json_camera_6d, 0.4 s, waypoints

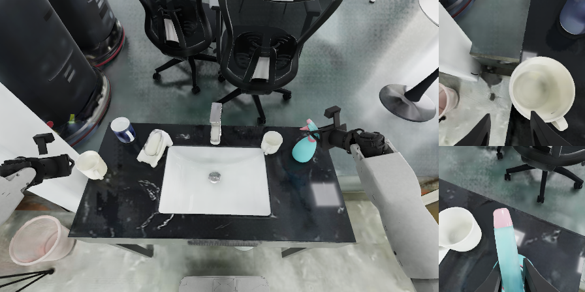R 355 -50 803, -34 -25 91, 91 -34 25, 20. L -521 62 736, -11 -4 99, 99 -13 11, 37. Base. Head 0 58. Camera 814, 2 -53 -85
{"right": {"position": [0.355, -0.050, 0.803], "rotation": [-0.251, -0.906, -0.341, 0.906, -0.343, 0.246], "gripper": 0.020}, "left": {"position": [-0.521, 0.062, 0.736], "rotation": [-0.128, -0.990, -0.059, 0.985, -0.133, 0.106], "gripper": 0.037}, "base": [0.000, 0.000, 0.000], "head": [0.000, 1.019]}

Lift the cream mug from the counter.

{"right": {"position": [0.356, -0.049, 0.804], "rotation": [-0.252, -0.906, -0.340, 0.906, -0.344, 0.245], "gripper": 0.060}, "left": {"position": [-0.520, 0.066, 0.756], "rotation": [-0.121, -0.991, -0.051, 0.986, -0.126, 0.109], "gripper": 0.038}, "base": [0.000, 0.000, 0.000], "head": [0.000, 1.018]}
